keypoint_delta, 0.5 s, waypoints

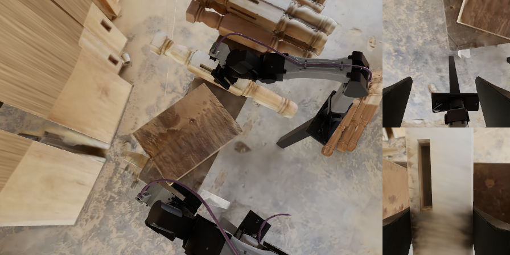R 109 1054 434, -64 67 36, 47 -2 88, 67. L -44 918 -52, -39 88 29, 60 0 80, 87. Camera 1239, 0 98 21, 100 0 0

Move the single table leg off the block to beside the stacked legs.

R579568651518503516472508448 L500500500
